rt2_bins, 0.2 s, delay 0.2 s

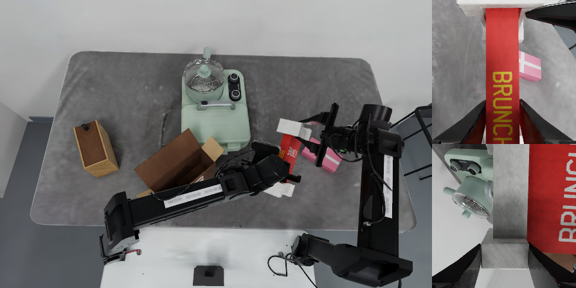R 331 -251 285, 48 63 -61, -87 23 -43, 41. L 253 -204 223, 53 -60 -60, -43 -80 42, 26. Camera 4 11 941, 39 -3 -92, 2 -100 4

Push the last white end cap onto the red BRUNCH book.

0 121 130 125 131 134 125 255 128 128 128 128 128 128 255
